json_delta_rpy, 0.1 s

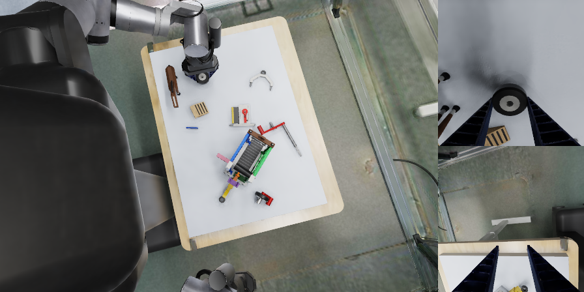R 201 -291 154, 18 -21 -96, -97 12 -21, 45. L 252 377 28, 0 1 -100, 100 -2 0, 52. Camera 211 -50 995, 4 16 -99, 97 -24 0

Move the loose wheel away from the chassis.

{"right": {"grip": 0.43}, "left": {"position": {"x": 0.2, "y": -0.3, "z": -2.7}, "grip": 0.11}}
